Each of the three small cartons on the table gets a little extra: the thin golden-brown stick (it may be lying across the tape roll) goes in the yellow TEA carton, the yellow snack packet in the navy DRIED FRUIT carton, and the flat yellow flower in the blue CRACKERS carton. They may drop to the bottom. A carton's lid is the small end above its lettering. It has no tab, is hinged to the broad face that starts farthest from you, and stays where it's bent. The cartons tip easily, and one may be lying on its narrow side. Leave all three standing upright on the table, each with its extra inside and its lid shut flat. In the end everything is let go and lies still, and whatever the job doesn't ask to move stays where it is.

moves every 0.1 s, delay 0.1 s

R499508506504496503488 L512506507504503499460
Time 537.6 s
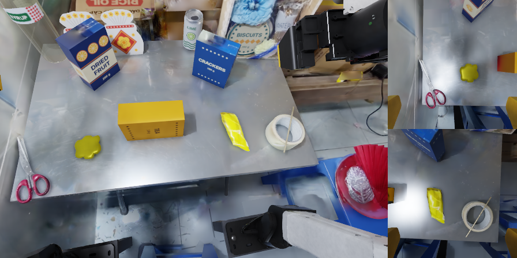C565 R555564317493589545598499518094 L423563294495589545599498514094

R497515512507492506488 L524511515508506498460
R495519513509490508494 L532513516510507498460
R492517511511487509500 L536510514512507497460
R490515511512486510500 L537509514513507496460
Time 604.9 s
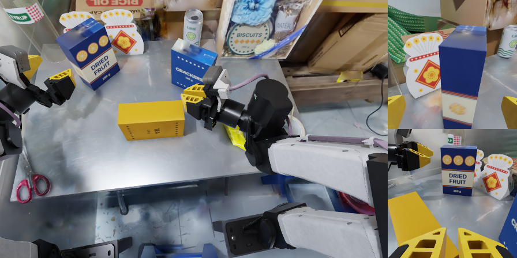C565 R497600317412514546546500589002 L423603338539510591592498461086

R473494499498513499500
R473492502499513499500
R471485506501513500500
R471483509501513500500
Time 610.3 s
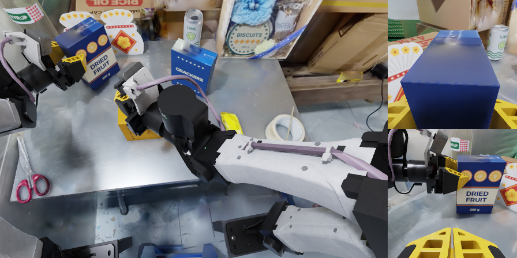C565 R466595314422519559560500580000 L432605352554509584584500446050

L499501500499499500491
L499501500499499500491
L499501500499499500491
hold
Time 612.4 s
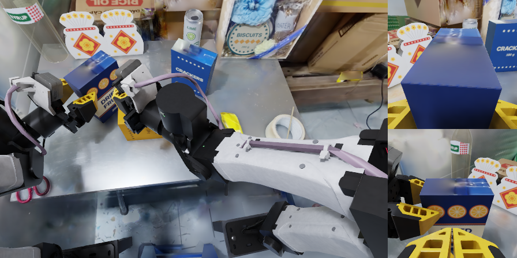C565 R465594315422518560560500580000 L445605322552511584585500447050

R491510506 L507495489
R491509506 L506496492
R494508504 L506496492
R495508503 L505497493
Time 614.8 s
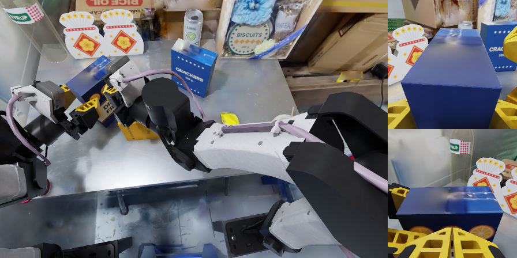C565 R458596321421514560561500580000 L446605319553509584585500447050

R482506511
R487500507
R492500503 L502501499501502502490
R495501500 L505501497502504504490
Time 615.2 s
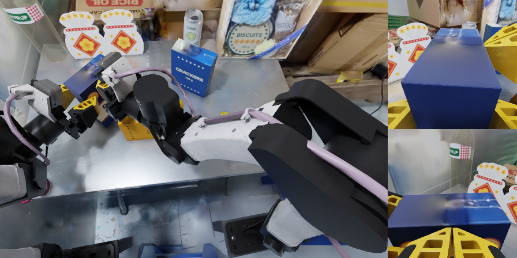C565 R454598324421513560560499580000 L445605320550509586586496450050

R496501500 L505501497503505504490
R496501500 L505501497503505504490
R496499500 L505501497503505504490
R496497500 L505501497503505504490
R497494499 L505501497503505504490
R499492498 L506501497503505504490
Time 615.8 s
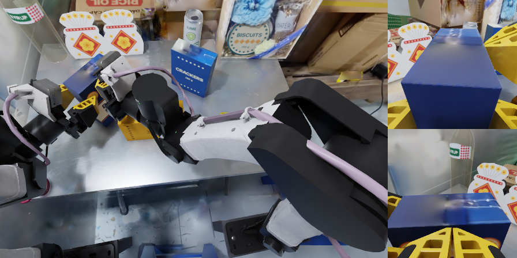C565 R454598324421514560560499580000 L445605320550509586587496450050

R500490497 L506501496503505505490
R501487496 L506501496503505505490
R500482497 L506501497503505505490
R498478498 L505501497503505504490
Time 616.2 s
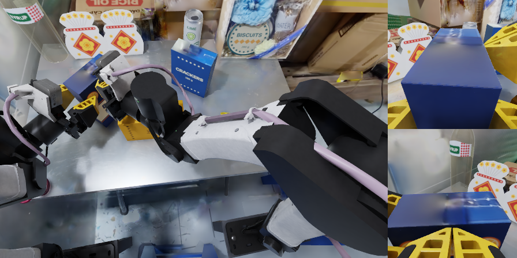C565 R454598324422517560560499580000 L445605320550509586586497450050

R497477499503499503500 L505501497502504503490
R496477500503499504500 L504501498502504503490
R496478500503499504500 L504501498502504503490
R496477500504499504500 L504501498502504503490
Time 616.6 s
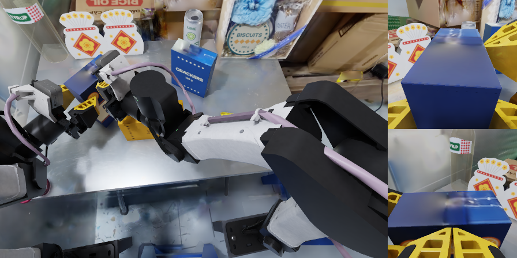C565 R455598323422518559560499580000 L445605320551509586586498449050

R496477500504499504500 L504501498502504502490
R496477500504499504500 L504501498502504502490
R496478500503499504500 L504501498501504502490
R496478500503499504500 L504501498501503502490
R496477500504499504500 L504501498501503502490
R497478499504499504500 L504501498501503502490
R498478498503499504500 L504501498501503502490
R499478498503499504500 L504501498501503502490
R500478497503499504500 L504501498501503502490
R500478497504499504500 L504501498501503502490
R500478497504499504500 L504501498501503502490
R498477498503499504500 L504501498501503502490
R497476500503499504500 L504500498501503502490
R496473501503499504500 L504501498501503502490
R494470502504499504500 L504500498501503502490
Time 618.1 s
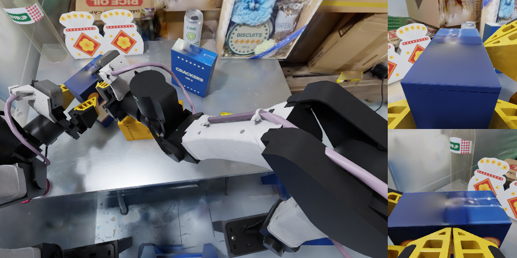C565 R455598323422519559560499580000 L445605320551509586586498449050

R494470501504499504500 L504501498501503502490
R494470501504499505500 L504500498501503502490
R495470501505499505500 L505501498501504502490
R495470501505499506500 L505501498501504502490
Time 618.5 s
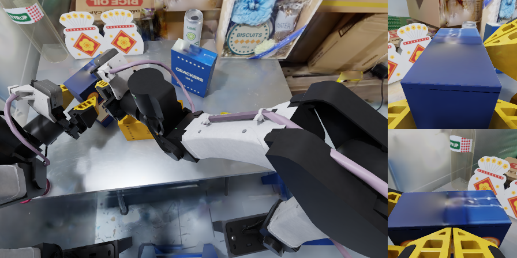C565 R454598323422520559560499580000 L445605320551509586586498449050

R495471501505499506500 L505500498501504502490
R495471501505499506500 L505501498501504502490
R495471501505499505500 L505500498501504502490
R495471501505499505500 L505500498501504502490
R496477500505499506500 L505500498502504502490
R496483500505499506500 L505500498502504502490
R497488500504499505500 L505501498501504502490
R499503498 L505501498501504501490
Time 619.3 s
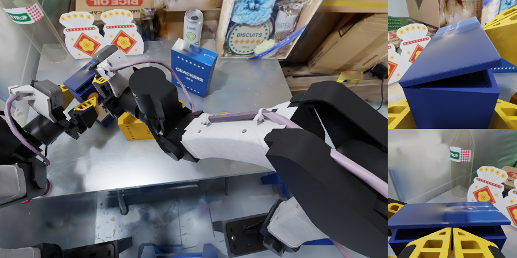C565 R454593324421513560560499580000 L446605319554509584584501446050

R501510496
R502512495 L496501504499497499490
R503513495 L495501505499496499490
R506515493498499497500 L495501505499496499490
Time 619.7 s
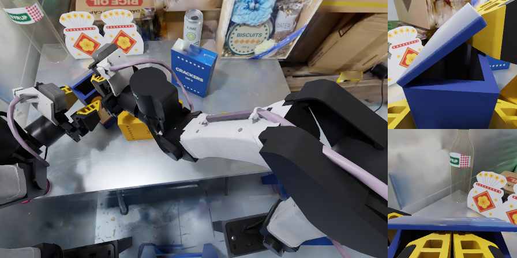C565 R453593324421510560560499580000 L448605318557508582582502443050

R509516491498499497500 L495501505499496499490
R510515490498499497500 L495501504499496499490
R508512491498499497500 L495500504499496499490
R507511492498499497500 L496500504499497500490
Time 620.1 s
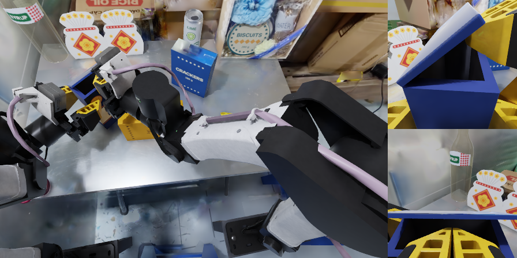C565 R454594324421511560560499580000 L447605318556508582583501444050

R507510492498499497500 L496500504499497500490
R507510492498499497500 L496500504500497500490
R506510493498499497500 L496500503
R506510493498499497500 L496500503
R505509494498499498500 L496500503
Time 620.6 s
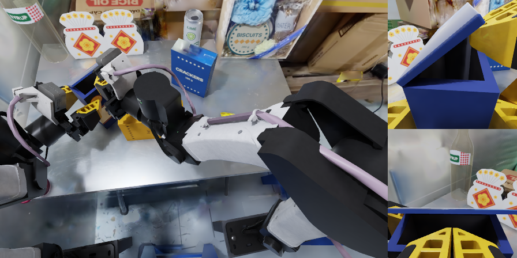C565 R455595323421511560560499580000 L447605318556508583583501444050

R503508495 L496500503
R501507497 L496500503
R500507498 L497500503
R500506498 L497500502
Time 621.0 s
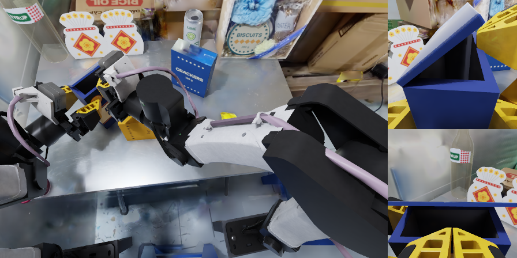C565 R456595322421512560560499580000 L447605318555508583583501444050

R500506498 L497500502
R500506498 L497500502
R500506499 L497500502
R500506499 L497500502
R500505499 L497500502
R499499499 L497500502
R498493500 L497500502
R492489504 L497500502
R486485510 L497500502
R483478512502500502500 L497500502
R483466514505500505500 L498500501
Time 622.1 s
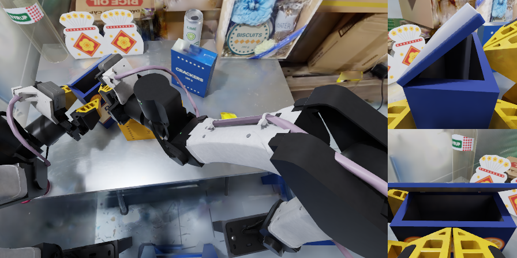C565 R455599322421520558559499581000 L446605319553508584585498447050

R481463514505500506500
R479460516506500507500 L501500499501502503490
R477459518506500508500 L502501498502503503490
R477459517507500509500 L505500496502505504490
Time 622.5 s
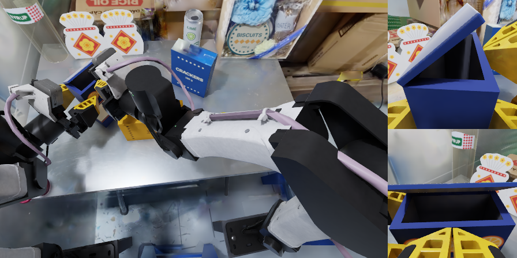C565 R453598324422523558559499580000 L444605321549509587587497451050

R478459516507500509500 L508501494502506504490
R479459515507500509500 L511501492502508504490
R479459515507500509500 L513501491502509504490
R479459516508501509500 L515501490503511504490
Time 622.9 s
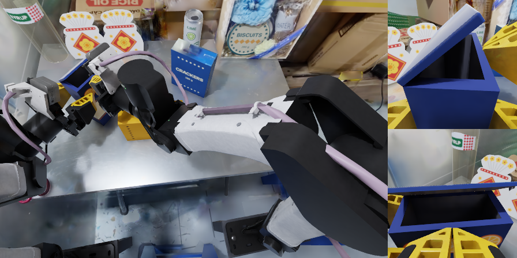C565 R450598326422524558559499581000 L442605322545509589590496456050

R479459516508501509500 L517501489503512505490
R480459515508501509500 L519501488502513505490
R483459514508501509500 L521501487503515505490
R485459513508501509500 L523500486503515505490
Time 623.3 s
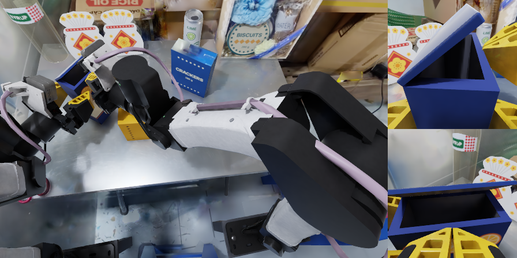C565 R448598327422524557559499581000 L440605323542509591591495459050

R486459512508501509500 L524501486503516505490
R486459512507501509500 L524501486503516505490
R486459512507501509500 L524501486503516505490
R486459512508501510500 L524501486503516505490
R487459512508501510500 L524501485503516505490
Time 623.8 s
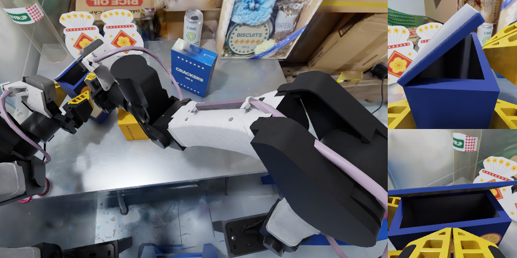C565 R448598327422524557559499581000 L440605323541509591591495459050

R487459512508501510500 L524501485503516505490
R495466505508501510500 L525501486503516505490
R503472500508501509500 L524501486503516505490
R504474499507501509500 L525501485503516505490
R509478496505501507500 L523501486502515503490
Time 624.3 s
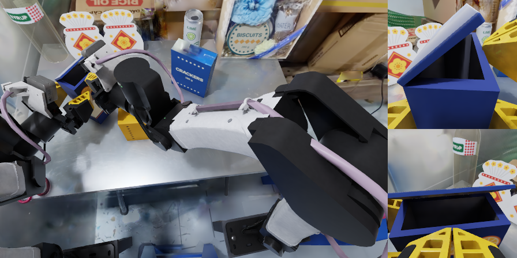C565 R449597326421520558559499581000 L441605322543509590590500457050

R511478494505501506500 L521500487501513501490
R512479493505501506500 L519500489500512500490
R508476496505501506500 L515500491499509499490
R507473498505501506500 L510500492499506499490
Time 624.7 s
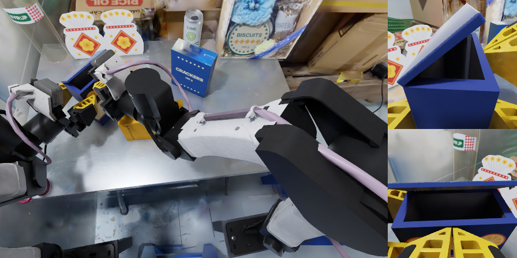C565 R453600323421521557559499581000 L444605321550509586586503449049

R506470499506501507500 L506500494499504498490
R506469499506501507500 L504500496499502498490
R506470499506501507500 L502500498
R506470500506502507500
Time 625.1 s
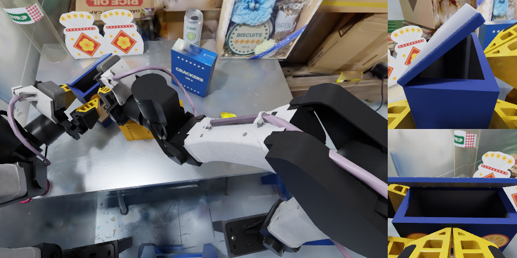C565 R456600321421521557558499581000 L447605319554509584584502445050

R506470500506502507500
R504471502505502507500 L498500501
R502471503505502507500 L498500501
R500471505505502507500 L498500501
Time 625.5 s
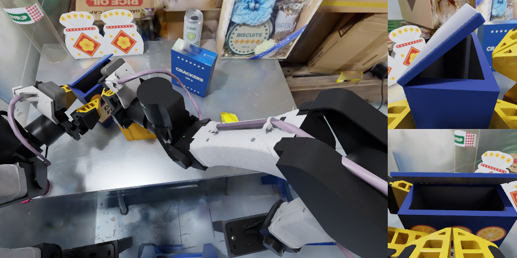C565 R458600319421521557558499581000 L447605319554509583584502445050

R500471505506502506500 L498500501
R499471505506502506500 L498500501
R499471505506502507500 L498500501
R499475505505502506500 L498500501
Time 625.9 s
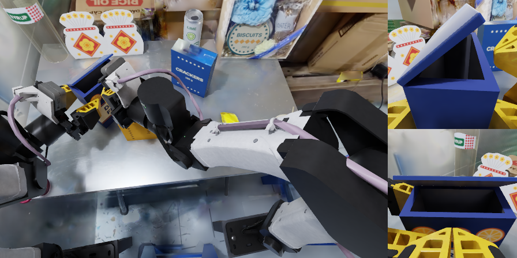C565 R457597319420517558558499581000 L447605319554509583584502445050

R499483505503502503500 L498500501
R499489504 L498500501
R498491504 L498500501
R499493503 L498500501
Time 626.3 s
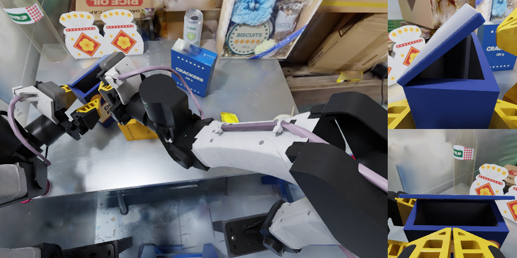C565 R457593320420514558559499581000 L447605319554509583584502445050

R499496502 L498500501
L498500501
L497500501
L497500501
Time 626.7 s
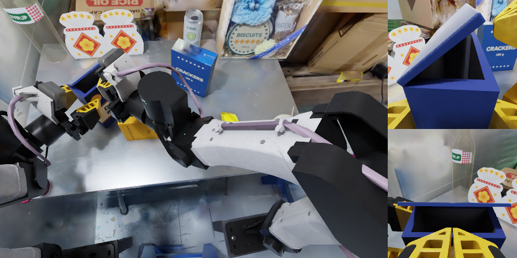C565 R457592320421514559560499580000 L447605319554509583584501445050

L498500501
R498496502500499500500 L498500501
R496492504500498500500 L497500501
R491490508 L497500501
R488490510 L497500501
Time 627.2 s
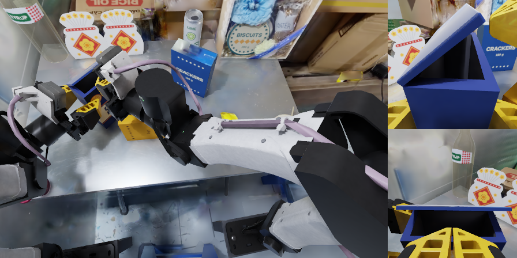C565 R456591322421514559560498580000 L447605319554509583584501445050

R485493511 L498500501
R484501512 L498500501
R488511510498499498500 L498500501
R489515509497499497500 L498500501
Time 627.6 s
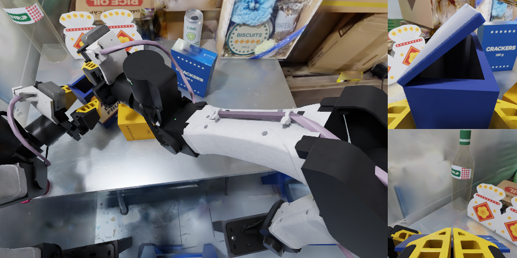C565 R451584325420510559560498580000 L447605319554509583584500445050

R489516508497499497500 L498500501
R489514509497499498500 L498500501
R490514508497499498500 L498500501
R490516507497499497500 L498500501
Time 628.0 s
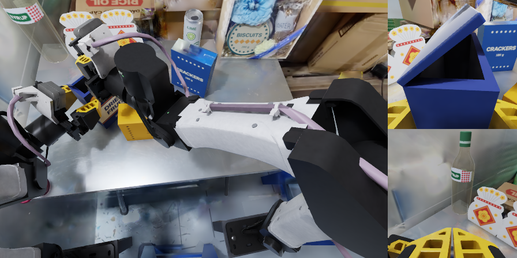C565 R449583327420510559560498580000 L447605319554509584584500446050

R491517507497499497500 L498500501
R490518507497499497500 L498500501
R492519506497499497500 L498500501
R494519504497499497500 L498500501
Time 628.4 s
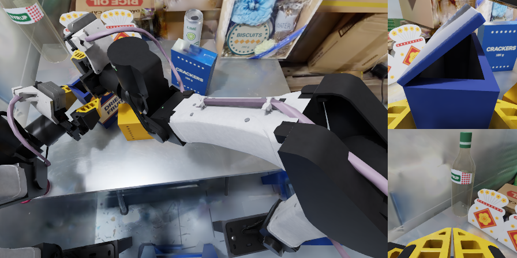C565 R446583329420510559560498580000 L447605319554509584584500446050

R496519503497499498500
R497518502498499498500
R497518502498499498500 L498500501
R497517502498499498500
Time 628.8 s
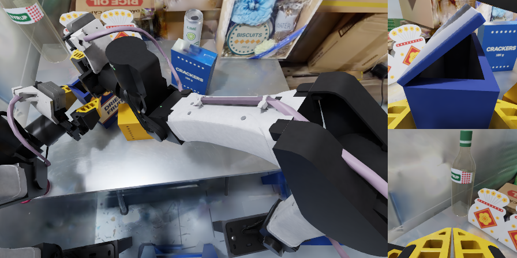C565 R446584329420511559560498580000 L447605319554509584584500446050

R498515501498499498500
R499509501
R500505500
R500503500
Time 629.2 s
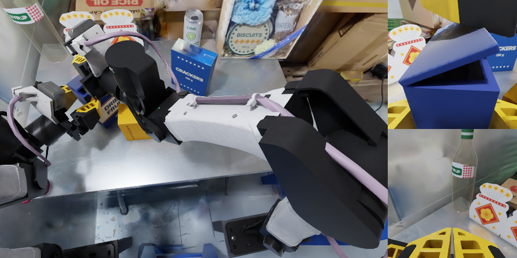C565 R445587329420513559559498581000 L447605319554509584584500446050

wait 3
R506493495
R512485491500499500500
R524486482
R535485474
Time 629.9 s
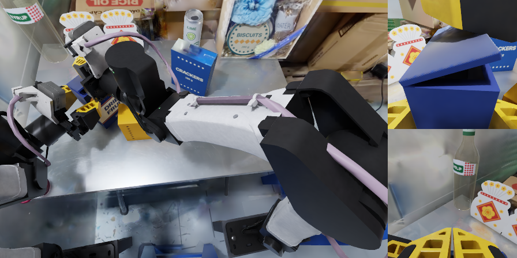C565 R447587327419515557558499582000 L447605319554509584584500446050

R529488479
R528497481
R531506480
R531509482
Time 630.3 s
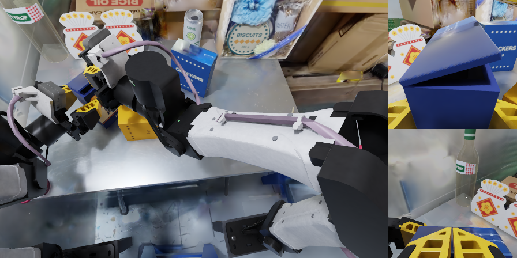C565 R456587320419514557557499582000 L447605319554509584584500446050

R524515487
R518519492
R515522494
R509525499498501497500
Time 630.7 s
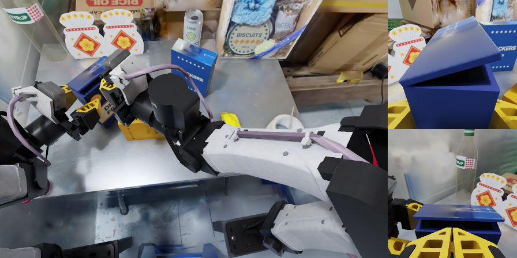C565 R461590316418510557557499582000 L447605319554509584584500446050

R504526502498501497500
R499518505498501498500
R497513506498501497500
R496504507
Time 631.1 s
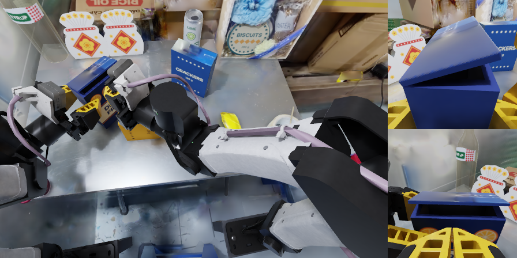C565 R460596317419513557557499582000 L447605319554509584584500446050

R496497507
R495493507
R495493507
R495494508
